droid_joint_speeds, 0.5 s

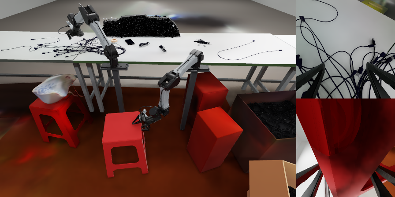R joints 135 200 112 62 27 102, -321 120 -317, -24 89 -40, 12 -38 -92, 98. L joints 49 133 106 -18 0 0, 408 773 85, 47 53 -70, 75 -66 0, 98. Camera -1057 -5 598, 76 4 -65, 5 -100 -1

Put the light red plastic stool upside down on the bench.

[0.00, 0.01, 0.00, 0.01, 0.01, 0.00, 0.04, 0.00, 0.00, 0.00, 0.00, 0.00, 0.00, 0.00]
